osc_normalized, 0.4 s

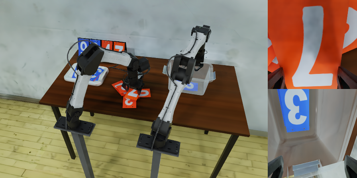R 482 -358 188, 27 -7 -96, 96 4 27, 86. L 300 -20 47, 9 -1 -100, -15 -99 -1, 74. Camera -619 -273 943, 71 19 -68, 26 -97 0

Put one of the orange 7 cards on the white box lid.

[0.000, 0.000, 0.000, 0.000, 0.000, 0.000, -0.75, 0.009, -0.006, 0.027, -0.010, -0.011, 0.000, -0.43]
